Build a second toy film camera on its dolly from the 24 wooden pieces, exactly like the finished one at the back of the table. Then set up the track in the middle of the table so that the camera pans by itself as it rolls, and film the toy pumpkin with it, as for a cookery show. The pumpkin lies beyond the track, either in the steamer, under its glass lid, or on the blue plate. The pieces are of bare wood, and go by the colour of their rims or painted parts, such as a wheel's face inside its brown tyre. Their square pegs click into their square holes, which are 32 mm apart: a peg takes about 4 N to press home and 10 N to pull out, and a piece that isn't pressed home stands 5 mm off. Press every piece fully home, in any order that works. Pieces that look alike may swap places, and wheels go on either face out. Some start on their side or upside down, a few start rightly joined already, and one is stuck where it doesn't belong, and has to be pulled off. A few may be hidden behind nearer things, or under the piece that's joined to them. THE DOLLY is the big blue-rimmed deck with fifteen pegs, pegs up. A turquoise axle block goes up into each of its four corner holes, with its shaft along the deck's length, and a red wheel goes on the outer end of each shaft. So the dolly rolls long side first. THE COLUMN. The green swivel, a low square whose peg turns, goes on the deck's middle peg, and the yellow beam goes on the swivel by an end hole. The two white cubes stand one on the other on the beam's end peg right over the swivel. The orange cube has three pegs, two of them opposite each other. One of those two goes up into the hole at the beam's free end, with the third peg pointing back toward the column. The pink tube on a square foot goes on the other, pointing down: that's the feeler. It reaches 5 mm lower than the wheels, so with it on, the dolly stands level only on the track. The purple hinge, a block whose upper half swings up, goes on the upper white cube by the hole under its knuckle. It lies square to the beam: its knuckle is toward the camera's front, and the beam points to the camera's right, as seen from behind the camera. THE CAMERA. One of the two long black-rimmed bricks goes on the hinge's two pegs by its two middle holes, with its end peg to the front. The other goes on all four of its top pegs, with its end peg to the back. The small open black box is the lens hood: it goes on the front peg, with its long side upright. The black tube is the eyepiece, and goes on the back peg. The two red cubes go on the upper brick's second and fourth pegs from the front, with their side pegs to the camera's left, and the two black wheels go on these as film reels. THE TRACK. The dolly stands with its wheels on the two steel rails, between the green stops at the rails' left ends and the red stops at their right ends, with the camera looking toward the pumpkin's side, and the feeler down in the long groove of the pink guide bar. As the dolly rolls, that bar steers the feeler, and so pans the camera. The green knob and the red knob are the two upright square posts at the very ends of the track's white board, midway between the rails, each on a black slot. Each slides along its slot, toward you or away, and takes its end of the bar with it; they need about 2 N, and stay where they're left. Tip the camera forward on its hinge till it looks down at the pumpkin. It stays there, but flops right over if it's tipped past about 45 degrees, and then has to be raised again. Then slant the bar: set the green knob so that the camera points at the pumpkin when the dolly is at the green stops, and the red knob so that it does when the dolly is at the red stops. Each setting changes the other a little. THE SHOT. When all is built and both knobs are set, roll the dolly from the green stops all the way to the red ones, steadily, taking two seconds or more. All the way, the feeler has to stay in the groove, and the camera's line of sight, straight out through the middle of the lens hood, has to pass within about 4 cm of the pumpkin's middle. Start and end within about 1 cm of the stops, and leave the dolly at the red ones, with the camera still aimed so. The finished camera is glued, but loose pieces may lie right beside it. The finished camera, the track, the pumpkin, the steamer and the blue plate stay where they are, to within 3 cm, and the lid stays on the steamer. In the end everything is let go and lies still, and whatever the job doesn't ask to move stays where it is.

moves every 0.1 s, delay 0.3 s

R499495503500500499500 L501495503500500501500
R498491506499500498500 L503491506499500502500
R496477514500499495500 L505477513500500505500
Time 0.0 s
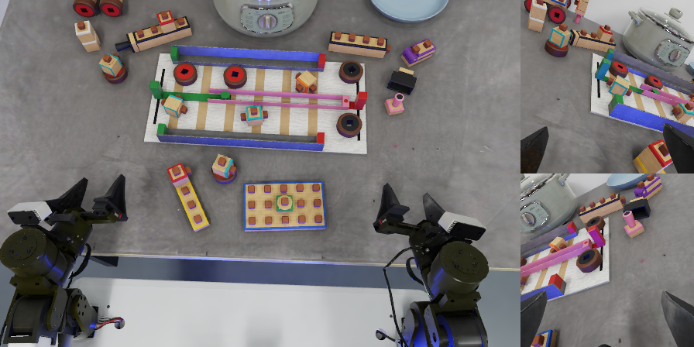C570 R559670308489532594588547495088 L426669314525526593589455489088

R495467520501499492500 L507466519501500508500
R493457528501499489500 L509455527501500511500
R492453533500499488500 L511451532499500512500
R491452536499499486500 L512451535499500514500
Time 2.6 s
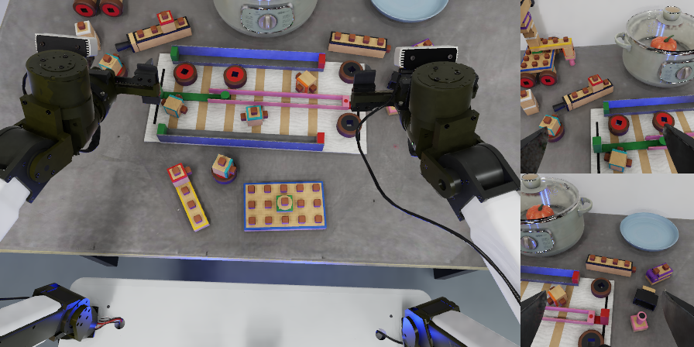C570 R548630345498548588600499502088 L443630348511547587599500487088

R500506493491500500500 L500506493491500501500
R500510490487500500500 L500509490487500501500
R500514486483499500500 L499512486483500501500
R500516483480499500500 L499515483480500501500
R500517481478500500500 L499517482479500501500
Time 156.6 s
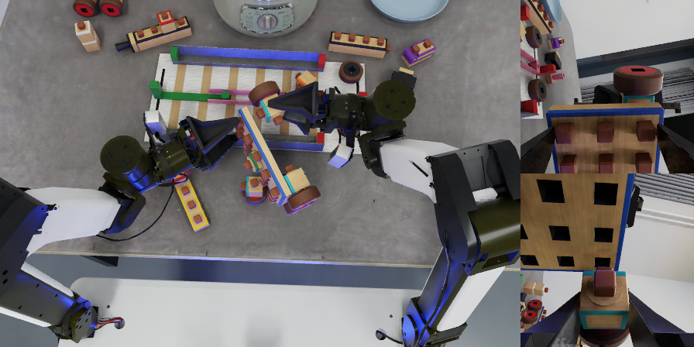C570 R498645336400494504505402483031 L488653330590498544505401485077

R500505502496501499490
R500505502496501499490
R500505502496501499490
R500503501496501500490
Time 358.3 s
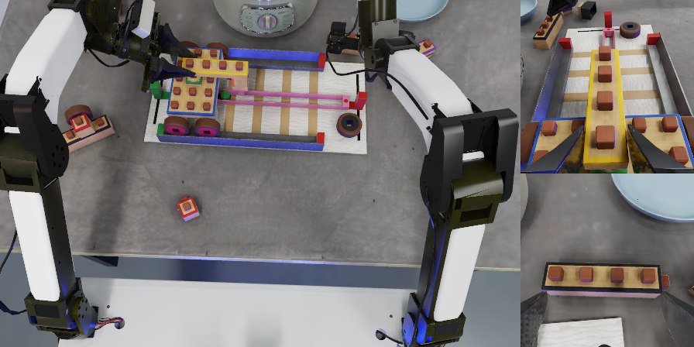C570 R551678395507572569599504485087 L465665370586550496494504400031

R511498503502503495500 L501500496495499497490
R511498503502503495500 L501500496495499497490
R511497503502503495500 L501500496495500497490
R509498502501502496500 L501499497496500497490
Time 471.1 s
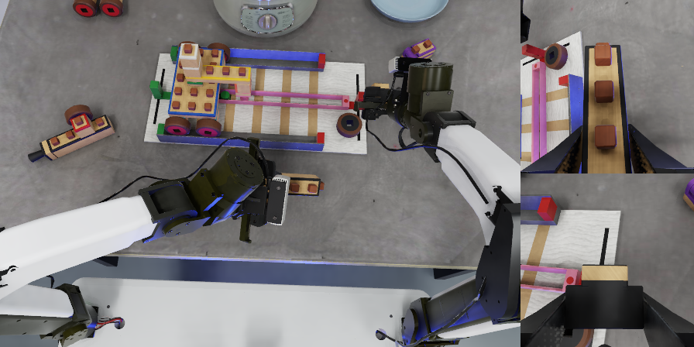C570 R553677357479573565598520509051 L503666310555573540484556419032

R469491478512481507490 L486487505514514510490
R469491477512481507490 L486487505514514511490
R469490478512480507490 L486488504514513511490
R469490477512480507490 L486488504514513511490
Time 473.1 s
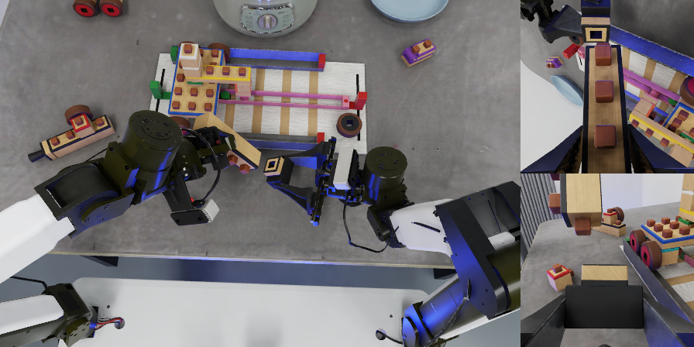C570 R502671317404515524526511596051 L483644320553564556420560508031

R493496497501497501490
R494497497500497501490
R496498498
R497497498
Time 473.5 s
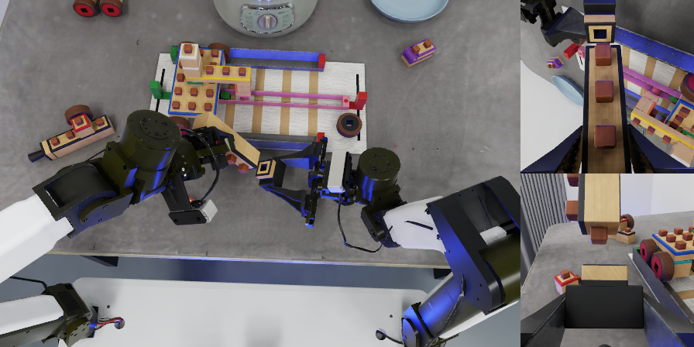C570 R498669315403512520521507598051 L483643320553563556420558511031

R496495499
R497496500
hold
hold
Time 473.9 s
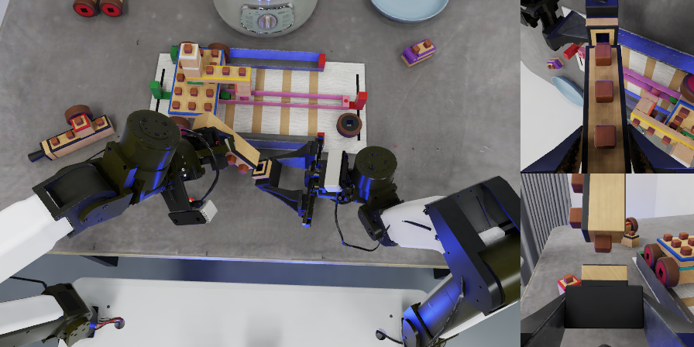C570 R496668315402511518519507598051 L482643320553564556420558511031

hold
hold
hold
hold
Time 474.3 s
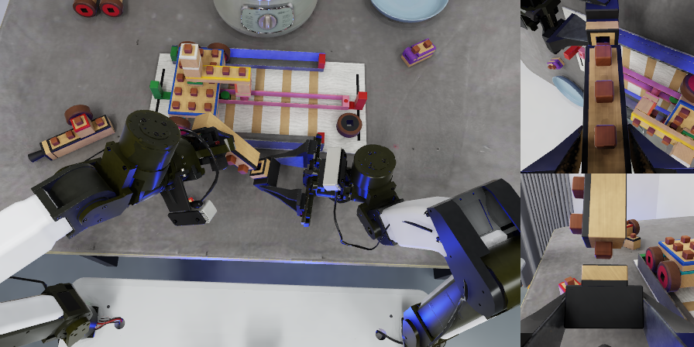C570 R496667315402511517518507598051 L482643320554563556420558511031

hold
R500500499500501500490
R499499499
R499499499501502500490
R499499500
R499498500
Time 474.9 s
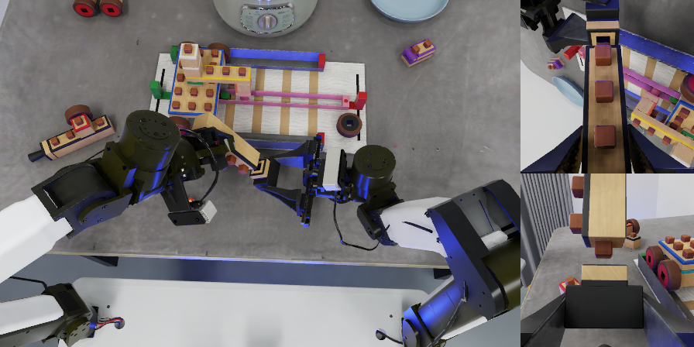C570 R496667315402511518519508598051 L482643320554563556420559511031

hold
hold
hold
hold
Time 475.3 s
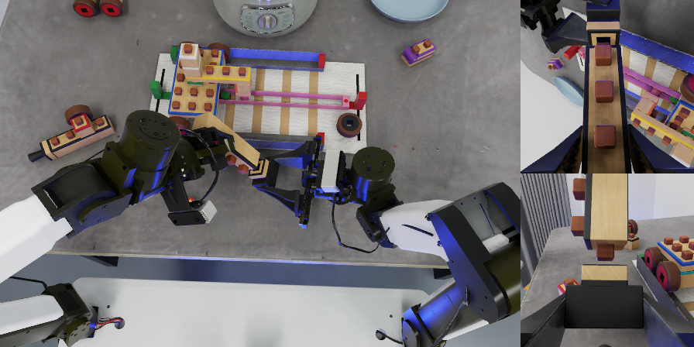C570 R495666314402511519520507598051 L482643320554563556420559511031

R500500500499501499490
R500499501
R499498501
R499498502
R499497502
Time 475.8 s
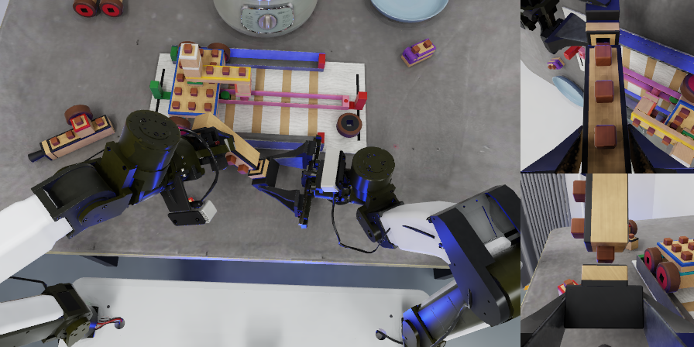C570 R495666314403511520521507598051 L482643320554563556420559511031

R499497502
R499497502
R499496502
R499496502502500500490
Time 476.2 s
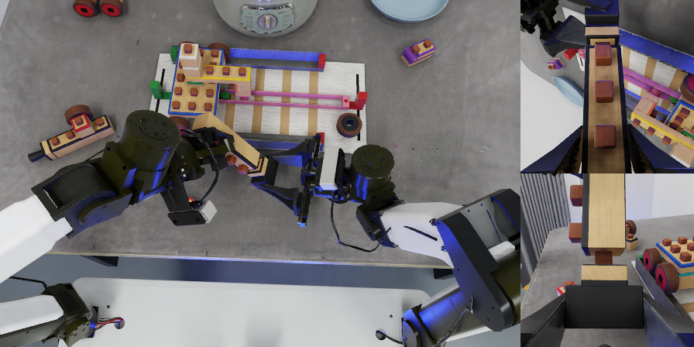C570 R495665315403512520521508597051 L482643320554563556420559511031

R499496503
R500497502
R501498502
R500499501
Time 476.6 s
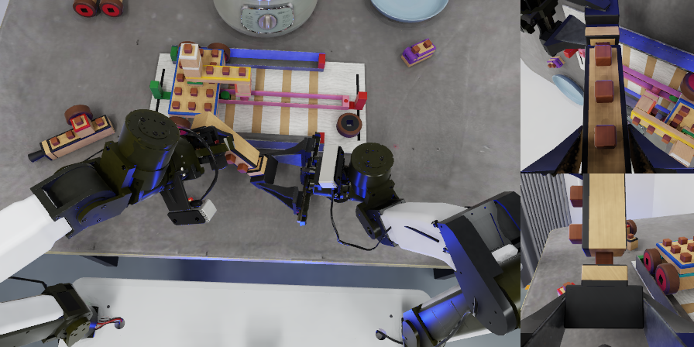C570 R495665315403512520521508597051 L482643320553563556420559511031

R499499501
R499500502
R499500504
R501499505
R502498505
R503498504
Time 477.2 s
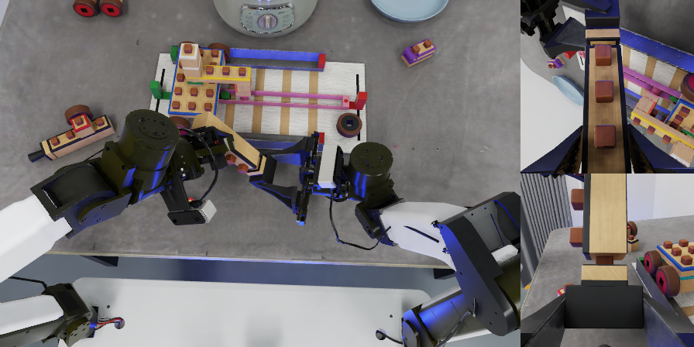C570 R494664315403512519520508598051 L482643320553563556420559510031

R504498503
R504498502
R503498500
R501499500 L498502500
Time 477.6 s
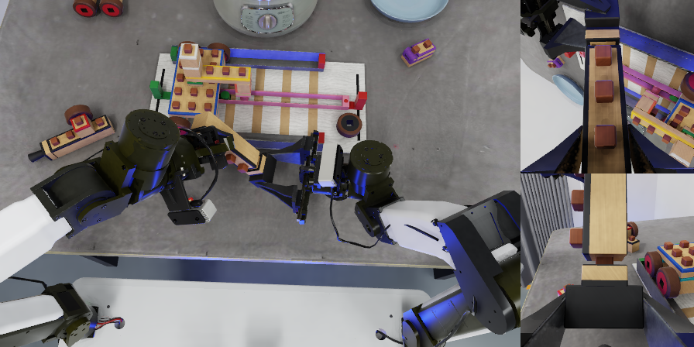C570 R494664315402512518519508598051 L482643320554563556420559511031

R499500500 L498502501
R499500502 L498501501
R499500503 L498501501
R500499504 L498501501
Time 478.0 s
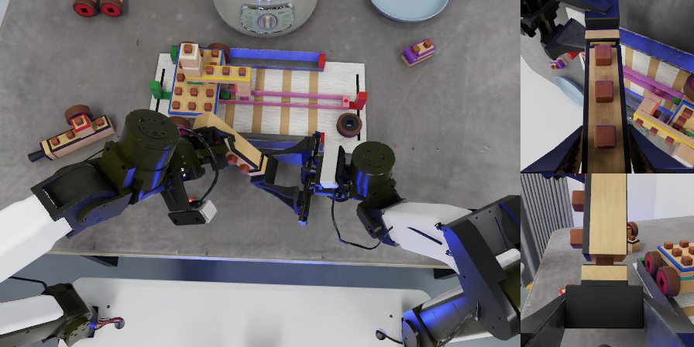C570 R495664315403512519520508598051 L483643320555563555420559511031

R500497505 L499502500500499500490
R500495504503500501490 L500504498499500501490
R499493504504500502490 L501506496498501501490
R499492503504500502490 L501507495497502501490
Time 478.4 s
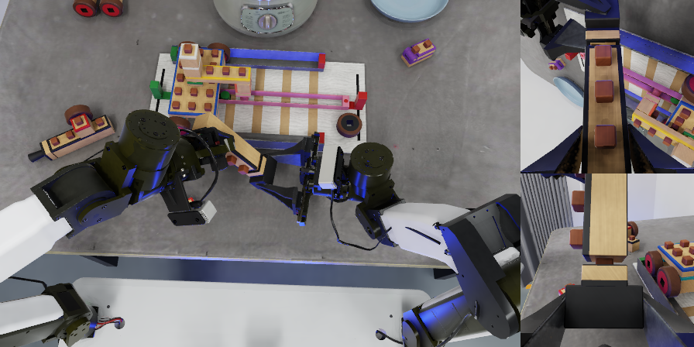C570 R494664315403512519520508598051 L483643320554563555420559511031

R498490504505500502490 L502509494496503501490
R497488504505500503490 L503511492495503501490
R497487504506500503490 L503512491495504502490
R497485504506500503490 L504514489494504502490
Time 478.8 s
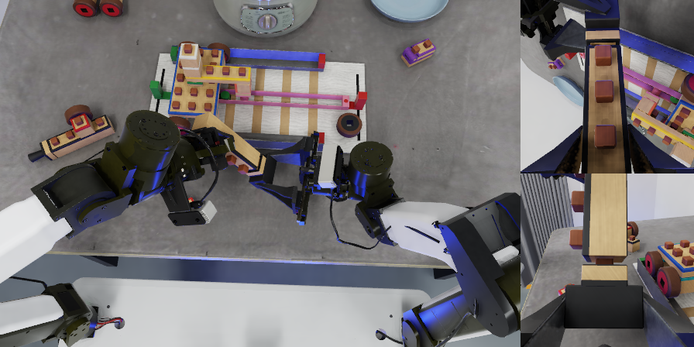C570 R494664315402512519520508598051 L483643320554563556420559511031

R497484504507500503490 L505515488494505502490
R497484504507500503490 L505516487493505502490
R497482504508500504490 L505518486493506502490
R496480504509500504490 L506520484492507502490
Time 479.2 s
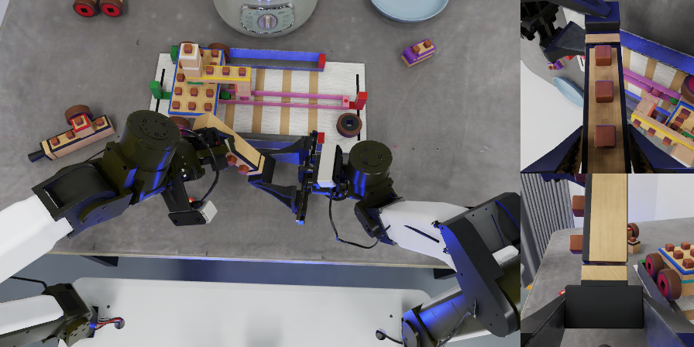C570 R494663315402512518519508598051 L483643319554564555420559511031

R495479504510500504490 L506520483491507502490
R495477504510500505490 L507521482491507503490
R494475505511500506490 L508523480490508503490
R494474505511500506490 L508524480490509503490
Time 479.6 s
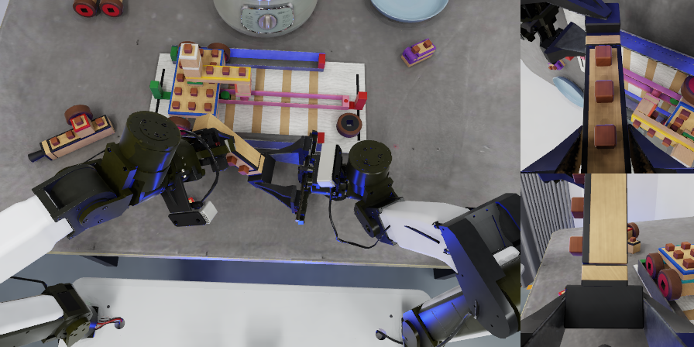C570 R494663315402512518519508598051 L483643319554563555420559511031

R500500500500500500490 L500500500500500500490
hold
R499497501 L501504498
R499496501 L500504498
R499496501 L500504499
R499496501502500501514 L501504499
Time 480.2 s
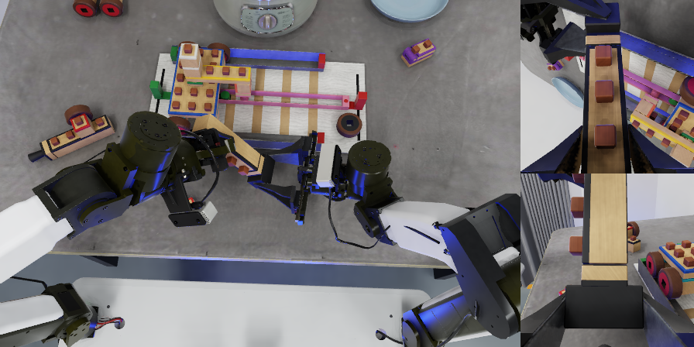C570 R493664315402513518519508598051 L483644319554564555420559510031

R499496501502500501513 L501504498
R499496501502500501510 L500504499
hold
L500498502
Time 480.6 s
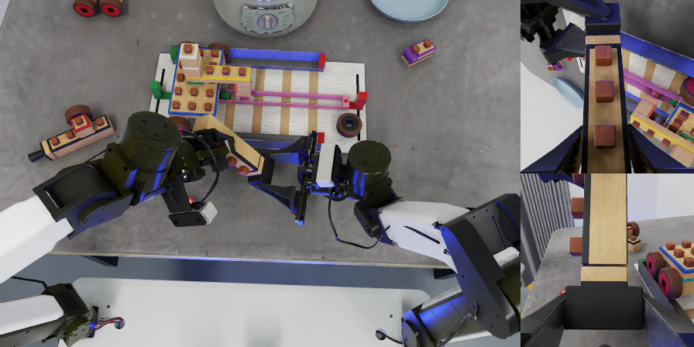C570 R493663315402512518519508598057 L483644319554565555419558510031

L500498502
L500498502
L500498502
L500498502
R502500500 L500498502
R503501500 L500498502
R507502498499500499500 L500498502
R510503497 L500499502
R516502497498500499500
R521501496
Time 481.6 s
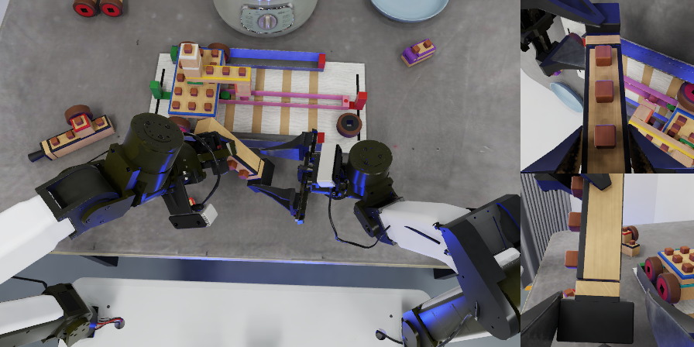C570 R494662315402511519519506598063 L483645318553565554419558510031

R524501500498503499500
R524502504498506499500
R522504510497510499500
R521505514496514499500
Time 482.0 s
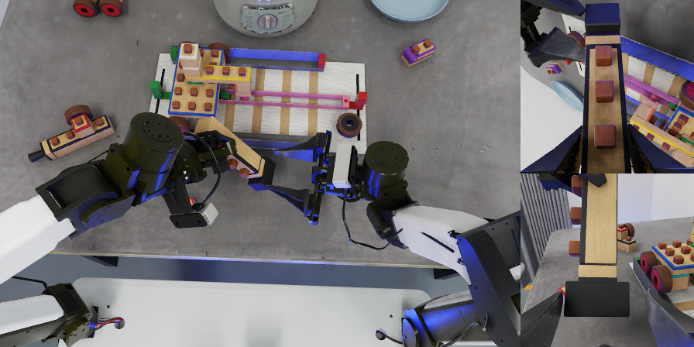C570 R501662315403512521522508597063 L483645319554565554419558510031

R520506520495518498500
R520506524495520498500
R520508525494521499500
R520508525494521499500
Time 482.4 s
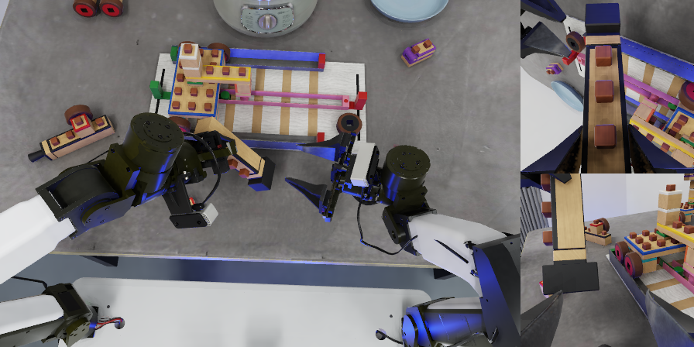C570 R509663319407514535537510592063 L483645319554565554419558510031

R521506526495521499476
R521506526495521499476
R521507525495521499487
R521507525495521498500
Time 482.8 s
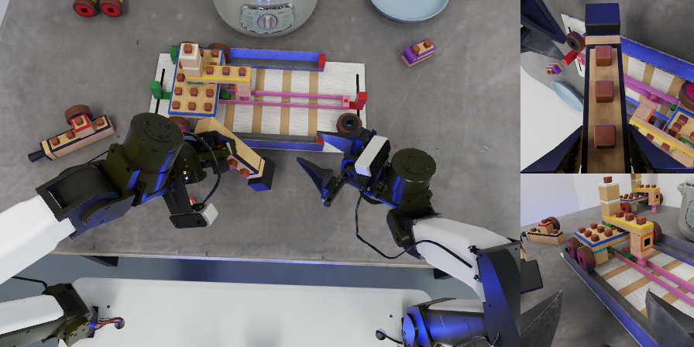C570 R517666329420519558560515578058 L483645319554565554419558510031

R521507525494521498500
R521508525494522499500
R521509524494522499500
R521508524495521499500
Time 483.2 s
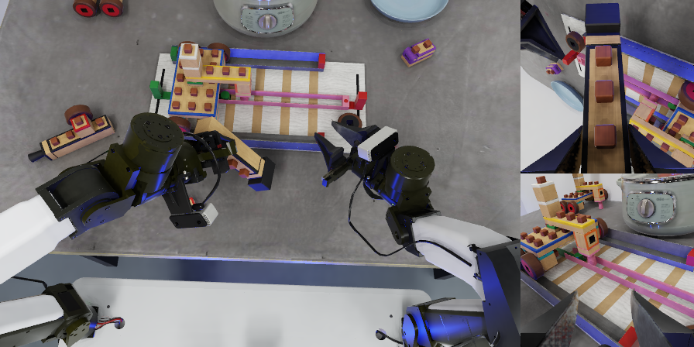C570 R525667338439524576580517558039 L483645319554565554419558510031

R521507524495521499500
R521508524495521499500
R522508523495522498500
R522508523494522498500
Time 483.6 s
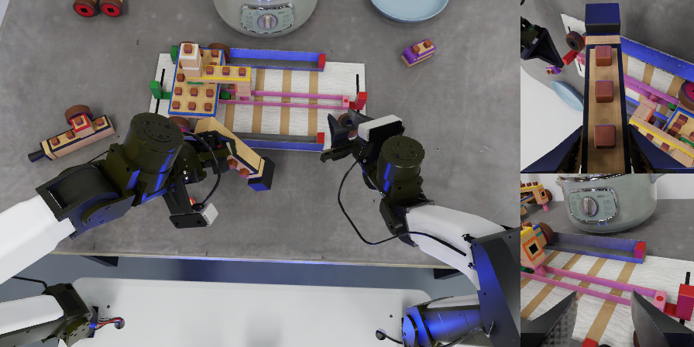C570 R533670348463529588593519533039 L483645319553565554419558510031

R522508523494522499500
R523510522494521499500
R522510521494521498500
R522509521494521498500
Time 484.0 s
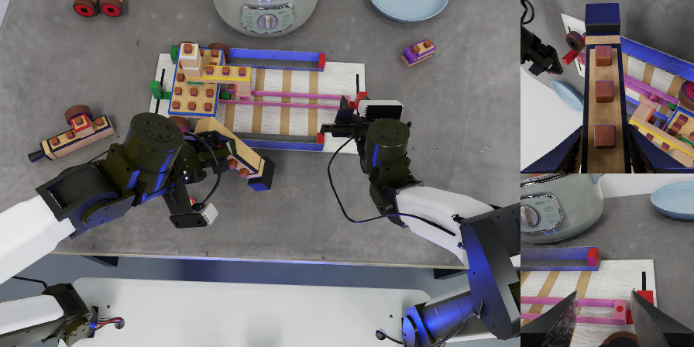C570 R541672357489535593598518505039 L483645319553565554419558510031

R522509521494522499500
R523510520494522499500
R523511520494522498500
R523511519494522498500
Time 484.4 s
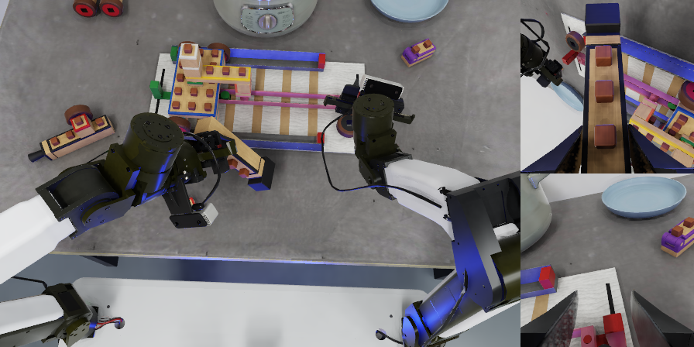C570 R550674366515540590596516477039 L483645319553565554419558510031

R524511519494522498500
R524511518494522498500
R524511518493522498500
R524511517493522498500
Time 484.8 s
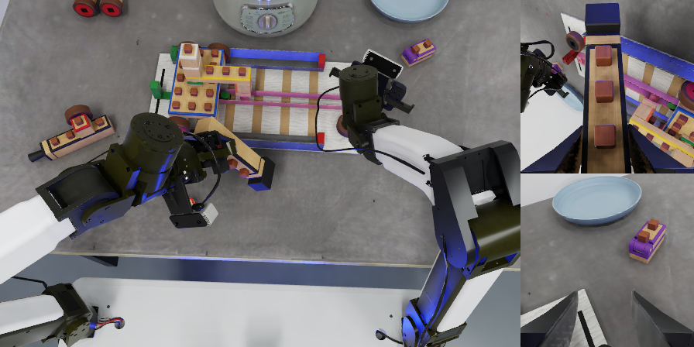C570 R558676375539545581586513451039 L483645319553565554419558510031

R523511516493522498500
R523512515493522498500
R523513513493520498500
R524514510493518498500
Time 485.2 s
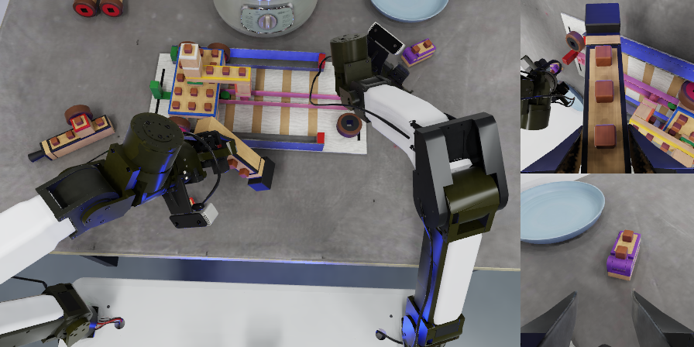C570 R565677384557548567572509431039 L483645319553565554419558510031

R516511503495511498500
R515511501496507497500
R513510505497505498500
R514511505497504498500
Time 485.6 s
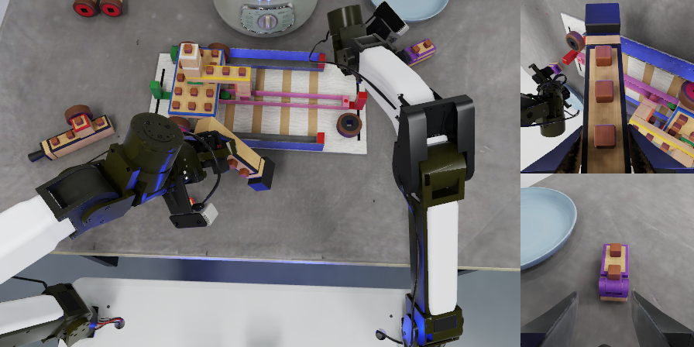C570 R573681391573551546552504414039 L483645319553565554419558510031

R511509500497503498500
R509507500497501498500
R507507502
R508509502
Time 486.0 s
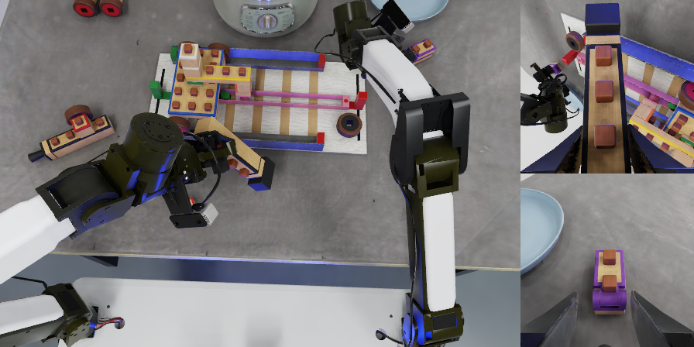C570 R578683393576551541547502412039 L483645319553565554419558510031

R509509502
R507508502
R505509502
R505509502
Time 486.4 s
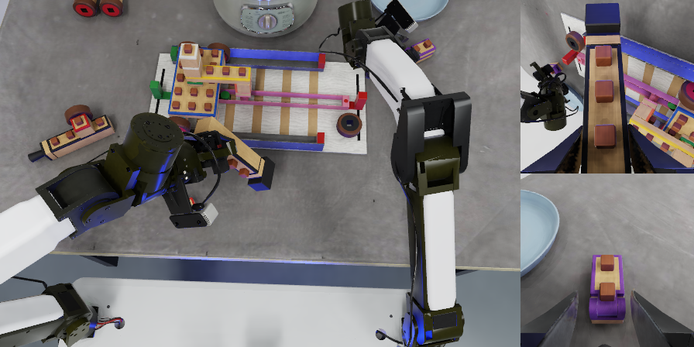C570 R580684394576550541546502411039 L483645319553565554419558510031

R504508501
R502507500
R501507499
R500507499
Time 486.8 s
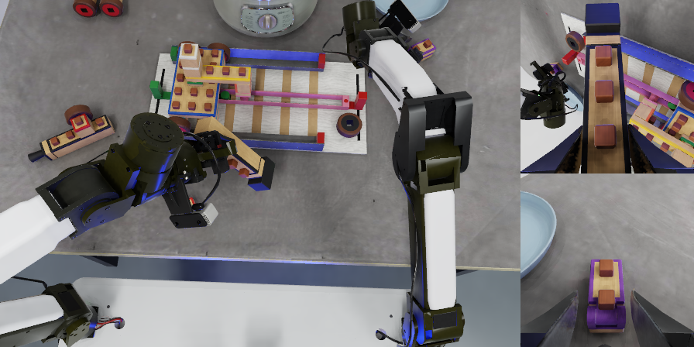C570 R582685395577550540546501411039 L483645319553565554419558510031

R500507499
R500507499
R500507499
R500507499
R500506499
R500505499
R500502499
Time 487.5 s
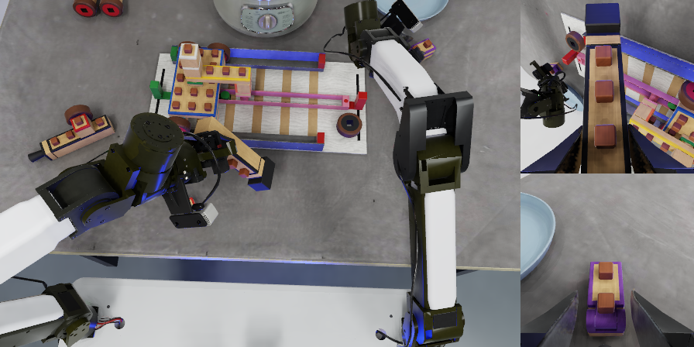C570 R583685395577550540546501411039 L483645319553565554419558510031

hold
R500502499
R500502499
hold
R500502499
R500502499
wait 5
R502502501
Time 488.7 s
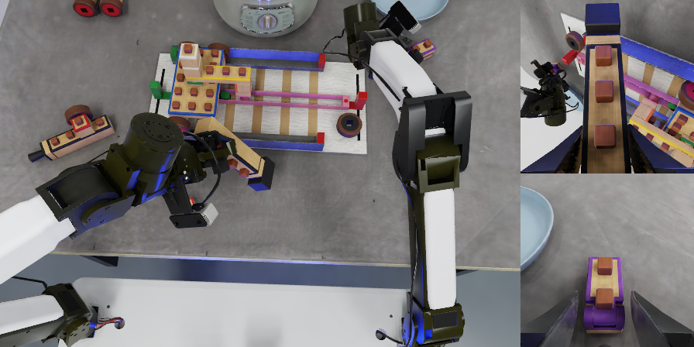C570 R583687395577551540546500411039 L483645319553565554419558510031

R505504502
R510508505
R514510507500500499500
R516510508
R515508509
R512505509
R509504508
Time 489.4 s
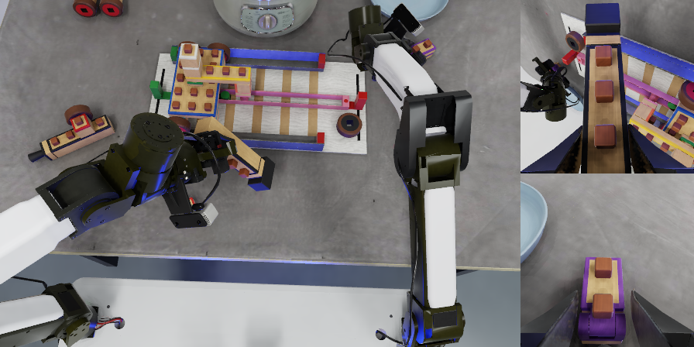C570 R587691396577551539546498411039 L483645319553565554419558510031

R505502505
R503500503
R501498502
R501498502
